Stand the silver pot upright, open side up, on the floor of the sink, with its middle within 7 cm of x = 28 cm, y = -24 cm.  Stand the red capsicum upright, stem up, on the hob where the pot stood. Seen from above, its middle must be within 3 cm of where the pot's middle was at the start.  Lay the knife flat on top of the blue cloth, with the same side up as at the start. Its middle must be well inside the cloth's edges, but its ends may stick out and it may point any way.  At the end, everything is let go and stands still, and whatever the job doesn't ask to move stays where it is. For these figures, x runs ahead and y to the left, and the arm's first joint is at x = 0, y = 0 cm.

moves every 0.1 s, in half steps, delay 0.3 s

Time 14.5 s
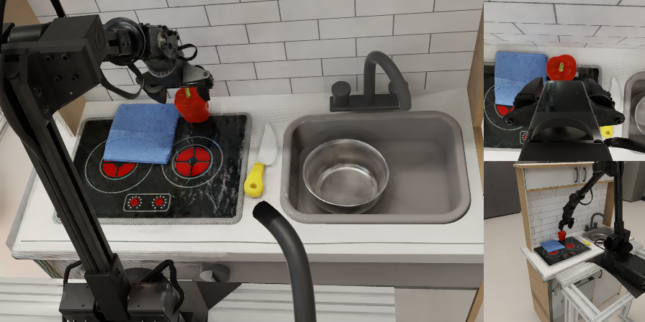C554 R452655386501593536400498508056

R498514510
R495526519
R497522513
R498520510
R499522511
R500522510
R499518508
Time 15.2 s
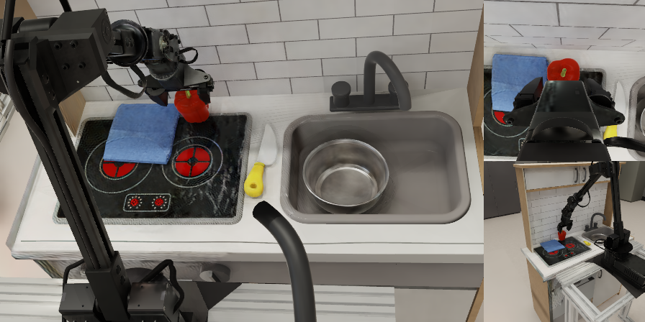C554 R452659388501593536400498508056

R501514507
R501514507
R501514507
R501514507
R501510504
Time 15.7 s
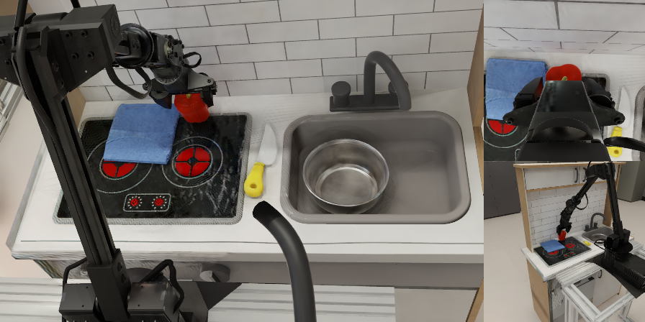C554 R452663390501593536400498508056

R500506503500500500460
R500502500500500500460
R500498503500500500460
R500500500500500500460
R500500500500500500460
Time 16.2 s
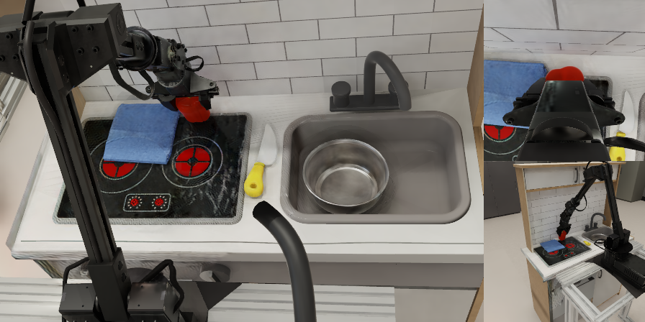C554 R452665391501593536400498508043

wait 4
R492480494500498500490
R486462486
R466468468500488500490
R449478454500478500490
R446490451498476501490
R446492451500476500490
